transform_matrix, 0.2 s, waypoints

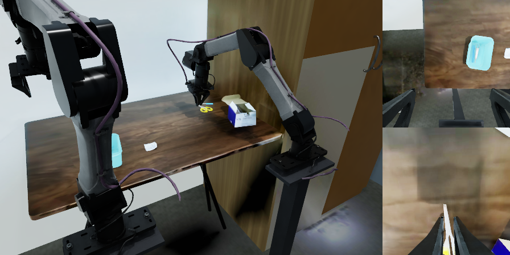R 491 -218 64, 16 -1 -99, -4 -100 0, 11. L 272 353 308, 44 0 -90, -1 -100 0, 89. Camera -462 357 549, 76 -43 -48, -49 -87 0
right matrix: 0.986 -0.036 0.163 0.491 -0.034 -0.999 -0.010 -0.218 0.163 0.004 -0.987 0.064; gripper: 0.011
left matrix: 0.896 -0.015 0.443 0.272 -0.014 -1.000 -0.005 0.353 0.443 -0.002 -0.896 0.308; gripper: 0.089

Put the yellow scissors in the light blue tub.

right matrix: 0.975 -0.035 0.220 0.479 -0.039 -0.999 0.013 -0.180 0.220 -0.021 -0.975 0.090; gripper: 0.006
left matrix: 0.896 -0.015 0.444 0.272 -0.014 -1.000 -0.005 0.352 0.444 -0.002 -0.896 0.308
